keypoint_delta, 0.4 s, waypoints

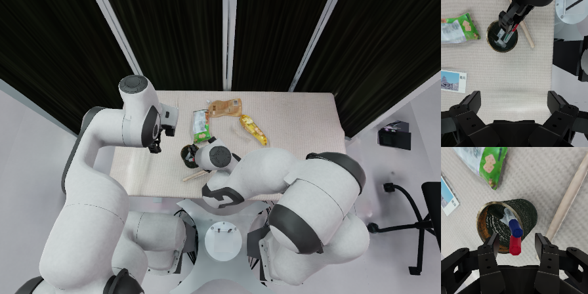R -91 1007 353, -31 91 29, 61 42 -67, 47. L -212 826 367, -1 100 -1, -8 -1 -100, 85. Camera 1139, 1 93 38, 100 -1 0

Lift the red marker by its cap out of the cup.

R499500500503502497497498503
